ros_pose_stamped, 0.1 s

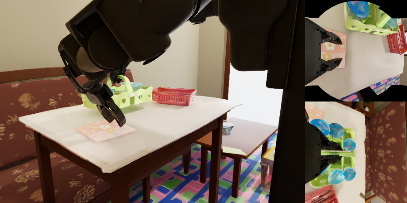R 538 96 138, 47 -1 -88, -3 -100 0, 17. L 346 267 21, -3 -51 -86, -100 7 -1, 61. Camera -240 762 272, 63 -74 -23, -77 -64 -1
right_pose: {position: {x: 0.5376, y: 0.0956, z: 0.1384}, orientation: {x: 0.970, y: -0.016, z: 0.241, w: 0.004}}
right_gripper: {position: 0.0175}
left_pose: {position: {x: 0.3464, y: 0.2667, z: 0.0211}, orientation: {x: 0.655, y: -0.708, z: 0.184, w: 0.189}}
left_gripper: {position: 0.0609}

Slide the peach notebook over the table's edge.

right_pose: {position: {x: 0.5377, y: 0.0954, z: 0.1383}, orientation: {x: 0.970, y: -0.015, z: 0.241, w: 0.004}}
right_gripper: {position: 0.0000}
left_pose: {position: {x: 0.3463, y: 0.3237, z: 0.0036}, orientation: {x: 0.673, y: -0.700, z: 0.166, w: 0.172}}
left_gripper: {position: 0.0596}
